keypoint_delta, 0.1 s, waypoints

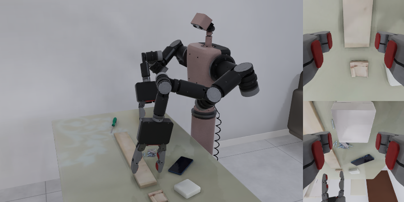R 8 748 1621, 14 88 -45, 96 -1 27, 106. L -24 785 1220, -19 98 5, 94 17 28, 106. Camera 857, 0 34 94, 100 0 0

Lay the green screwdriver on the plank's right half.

R467499507502501500502499500 L500500500504501502496500498
